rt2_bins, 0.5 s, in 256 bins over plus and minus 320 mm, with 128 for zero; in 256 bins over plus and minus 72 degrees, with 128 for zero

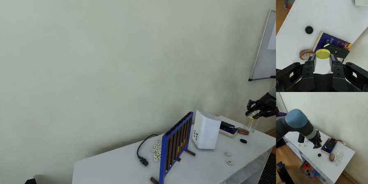R 421 -323 185, 44 -1 -90, 70 63 34, 29. Camera 111 525 503, 90 -34 -28, -36 -93 0

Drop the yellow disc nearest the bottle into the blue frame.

0 131 178 147 160 138 87 255
